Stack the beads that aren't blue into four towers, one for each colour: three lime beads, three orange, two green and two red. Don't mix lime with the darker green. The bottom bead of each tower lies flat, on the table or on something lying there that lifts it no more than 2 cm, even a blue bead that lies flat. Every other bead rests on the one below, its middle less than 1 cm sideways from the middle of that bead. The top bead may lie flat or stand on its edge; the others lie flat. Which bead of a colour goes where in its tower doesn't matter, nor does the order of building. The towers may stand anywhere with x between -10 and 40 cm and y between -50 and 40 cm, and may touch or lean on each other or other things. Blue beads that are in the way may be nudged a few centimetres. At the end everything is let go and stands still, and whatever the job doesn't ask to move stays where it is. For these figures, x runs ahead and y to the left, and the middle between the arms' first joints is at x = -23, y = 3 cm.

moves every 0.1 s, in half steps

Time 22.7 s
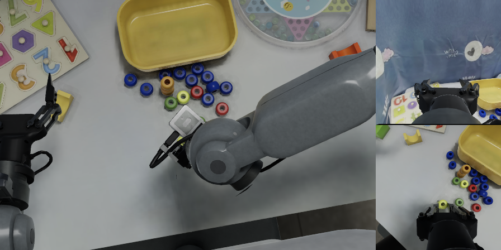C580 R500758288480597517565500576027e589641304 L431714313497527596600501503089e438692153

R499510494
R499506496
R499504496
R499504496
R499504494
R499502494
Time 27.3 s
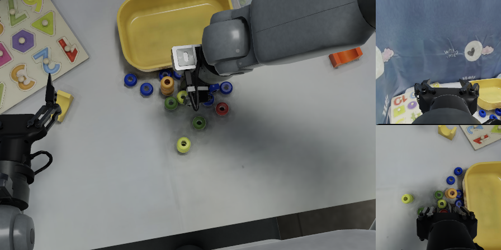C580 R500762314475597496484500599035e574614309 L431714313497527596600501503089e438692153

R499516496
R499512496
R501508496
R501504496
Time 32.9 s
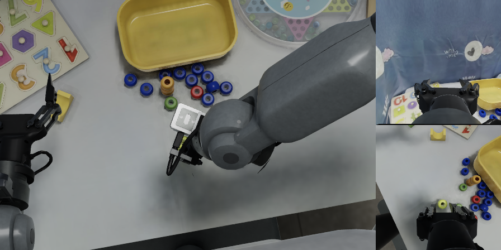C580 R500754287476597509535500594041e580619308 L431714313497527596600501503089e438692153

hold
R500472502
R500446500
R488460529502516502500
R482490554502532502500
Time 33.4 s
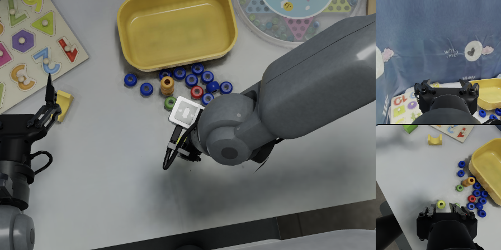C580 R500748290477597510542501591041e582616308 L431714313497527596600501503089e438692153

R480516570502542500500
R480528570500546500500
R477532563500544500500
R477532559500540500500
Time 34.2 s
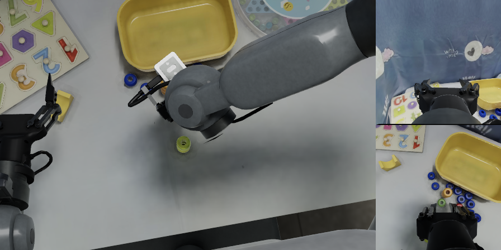C580 R495757309484597520577500563041e576627310 L431714313497527596600501503089e438692153

R496502497
hold
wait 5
R497518504
R493538507
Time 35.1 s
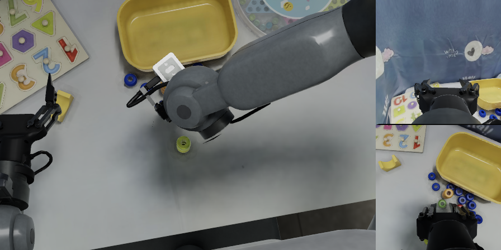C580 R494759310484597520577500563041e575628310 L431714313497527596600501503089e438692153

R496538501
R501526496
R501514496
R500510498
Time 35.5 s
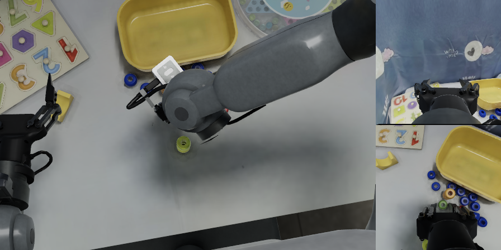C580 R493763310484597520577500563041e573631310 L431714313497527596600501503089e438692153

R500506498
R502504498
hold
hold
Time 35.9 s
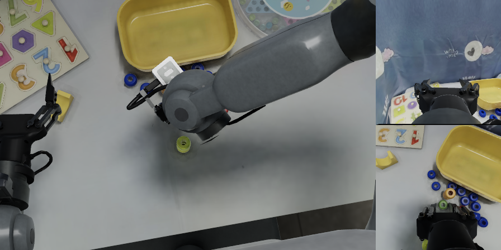C580 R493764310484597520577500563041e573632310 L431714313497527596600501503089e438692153

R500502500500500500468
R500502500500500500468
R500500500500500500477
R500500498500500500483
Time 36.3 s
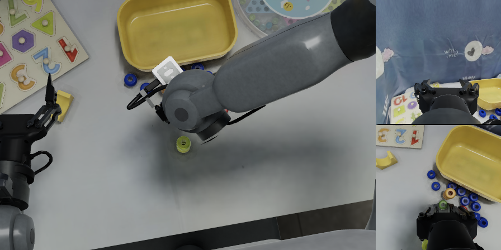C580 R493764310484597520577500563027e573631310 L431714313497527596600501503089e438692153

R500500498500500500483
R500500500500500500483
R500474500
R500446500
R522444487500486502490
R548456475502472502490
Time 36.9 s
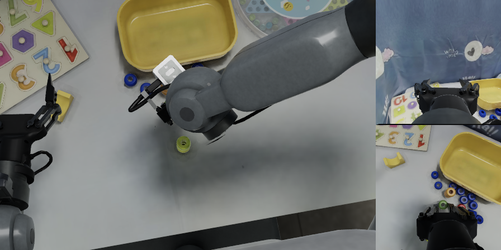C580 R495757307482597518572501569027e578626309 L431714313497527596600501503089e438692153

R579474457500464500490
R586480450500462500490
R572490462500472498490
R552498473500482498490
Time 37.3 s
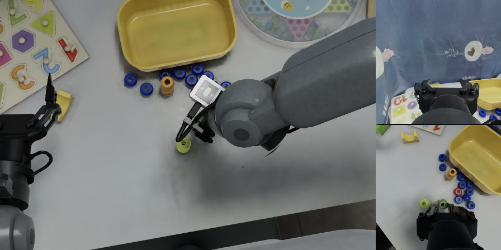C580 R509754298478597513553500585027e590619305 L431714313497527596600501503089e438692153

R524498491500490500490e528496488
R512498498e517502492
R501496504
R499498504
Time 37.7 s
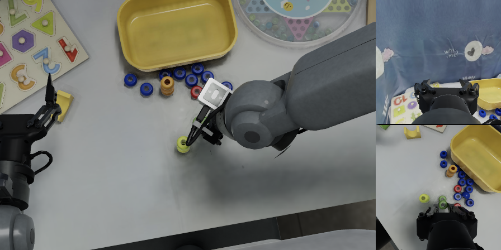C580 R511754297478597512551500586027e592618304 L431714313497527596600501503089e438692153

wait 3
R486512510
R473526516
R478526511
R490520499
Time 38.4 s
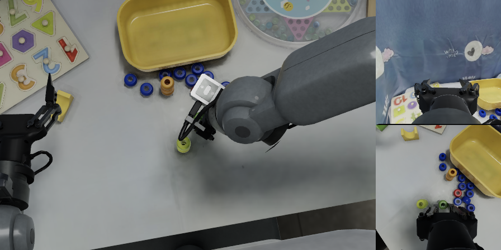C580 R508758300478597513551500586027e589621305 L431714313497527596600501503089e438692153

R499512496
R500510498
R500506498
R500504498
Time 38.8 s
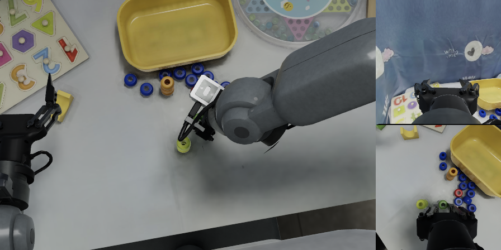C580 R508759300478597513551500586027e589622305 L431714313497527596600501503089e438692153

hold
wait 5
R500500500500500500515
R500500500500500500515
R500500500500502500513
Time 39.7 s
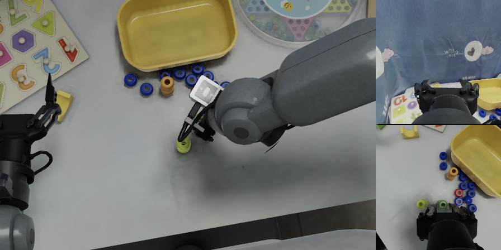C580 R508759300478597513551500586039e589622305 L431714313497527596600501503089e438692153

hold
hold
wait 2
R500472500
R500446500
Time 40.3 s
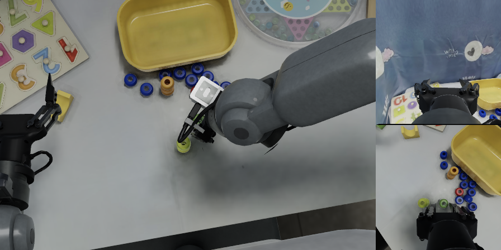C580 R508757298479597512551501586041e590621305 L431714313497527596600501503089e438692153

R518456515505506507500
R538482528510514514500
R565510526510522516500
R571520525512524516500
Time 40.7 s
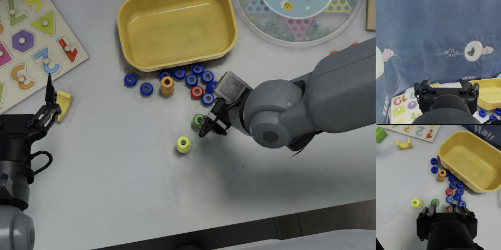C580 R515753304470593522559500581041e601619299 L431714313497527596600501503089e438692153

R560526515508520511500
R544526504503514508500
R522514501501508504500
R514508500
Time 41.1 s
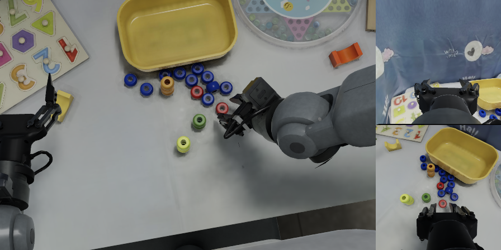C580 R522757306468591527565500576041e609622294 L431714313497527596600501503089e438692153

R504502501
hold
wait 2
R497512504
R493524505
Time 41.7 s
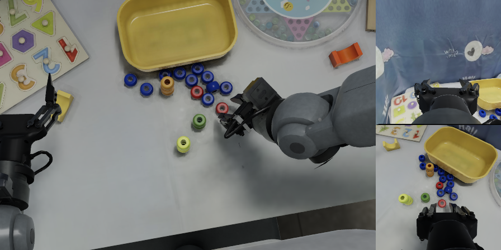C580 R522758306468591528566500575041e609623294 L431714313497527596600501503089e438692153

R491528505
R490524503
R494520501
R496518499
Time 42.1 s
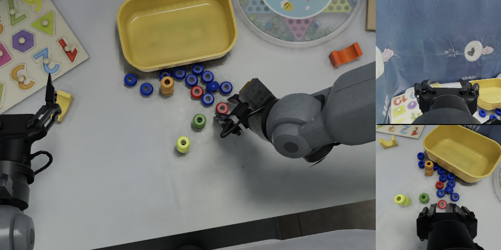C580 R521763307468591528566500575041e606626296 L431714313497527596600501503089e438692153

R498514498
R496510499
R496504499
hold
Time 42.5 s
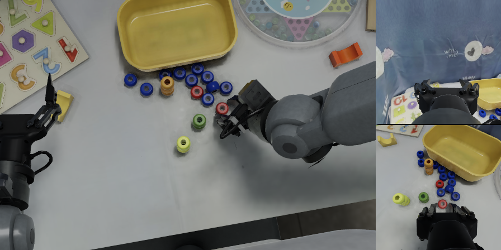C580 R521764307468591527566500575041e605627296 L431714313497527596600501503089e438692153

hold
hold
R498500500500498500468
R498500500500498500468
R500500502500500500477
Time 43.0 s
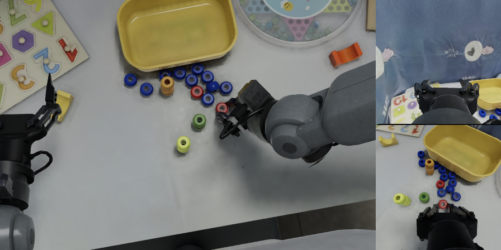C580 R520764307468591527565500576027e605627296 L431714313497527596600501503089e438692153

R500500502500500500483
R500500500500500500483
R500500500500500500483
R500474500
R500446500
R477440519500488500490
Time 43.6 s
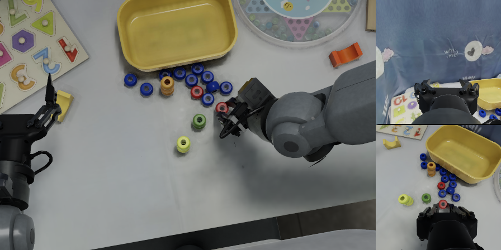C580 R520759306468591525564501577027e606624296 L431714313497527596600501503089e438692153

R458452538502476500490
R455472546504476503490
R462488539504480501490
R483498522502490498490
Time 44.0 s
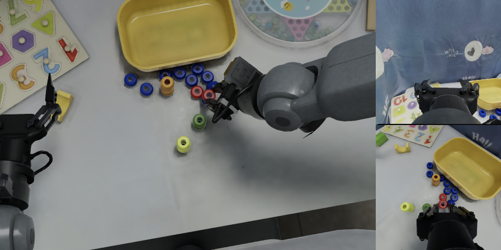C580 R513755312464591521552501585027e603619298 L431714313497527596600501503089e438692153

R490498511
hold
hold
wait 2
R489508508
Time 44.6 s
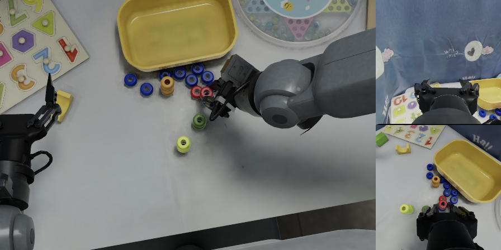C580 R511754313464591521551500586027e601619299 L431714313497527596600501503089e438692153

R478516515
R476518515
R476518511
R485516506
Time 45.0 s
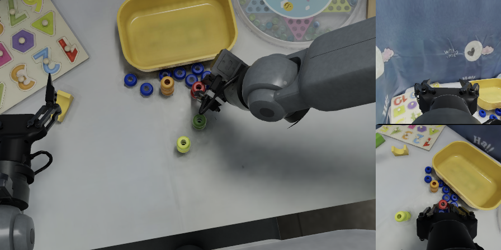C580 R507757317464591522551500586027e597621301 L431714313497527596600501503089e438692153

R494516499
R501512496
R501510496
R500506498
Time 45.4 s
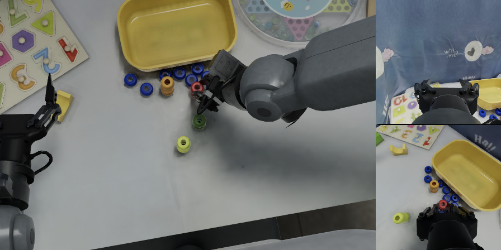C580 R507759317464591522551500586027e596622302 L431714313497527596600501503089e438692153

R501504496
hold
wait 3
R500502498498500500515
R500500498500500500515
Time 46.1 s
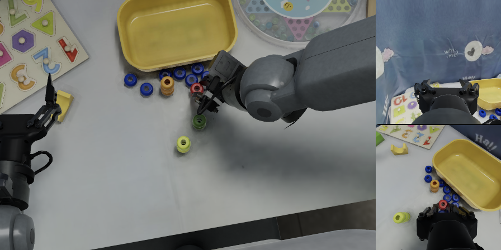C580 R507759316464591521551500586033e596622302 L431714313497527596600501503089e438692153

R500500500500500500513
hold
hold
hold
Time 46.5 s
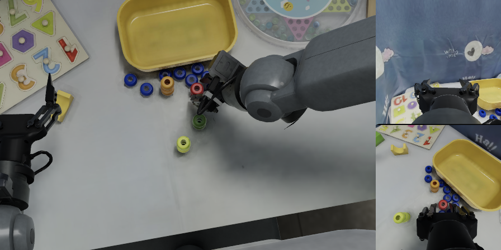C580 R507759316464591521551500586041e596622302 L431714313497527596600501503089e438692153

hold
R500472500
R500446500
R509428509
R522426515
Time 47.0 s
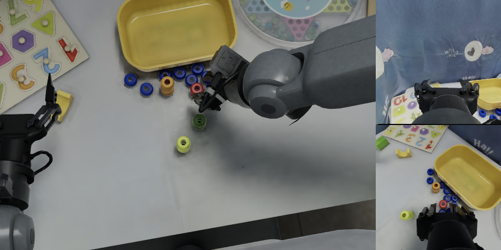C580 R508751315464591520550501586041e600616299 L431714313497527596600501503089e438692153

R538424516
R546420517
R536434517
R526448516
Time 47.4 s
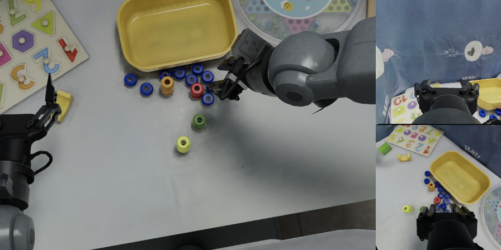C580 R516738317464591520551501586041e610608291 L431714313497527596600501503089e438692153

R513472508
R503488507
R499496504
hold
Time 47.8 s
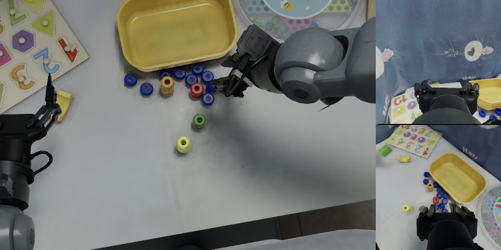C580 R517736318464591521551501586041e612607288 L431714313497527596600501503089e438692153

hold
hold
hold
hold
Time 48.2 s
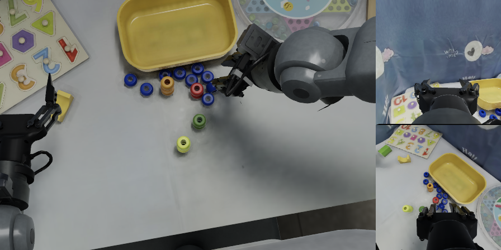C580 R517736318464591521551500586041e612607288 L431714313497527596600501503089e438692153

hold
hold
hold
hold
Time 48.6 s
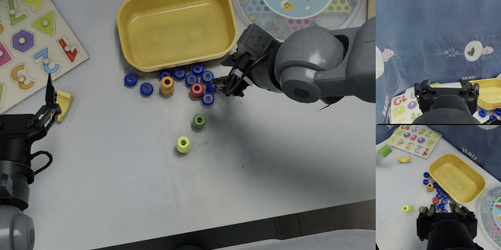C580 R517736318464591521551500586041e612607288 L431714313497527596600501503089e438692153

hold
hold
hold
hold
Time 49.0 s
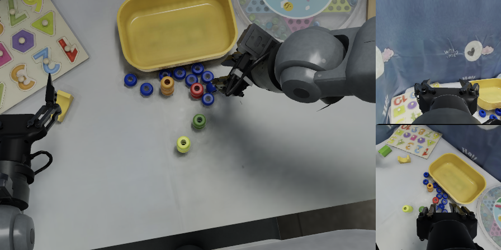C580 R517736318464591521551500586041e612607288 L431714313497527596600501503089e438692153

done
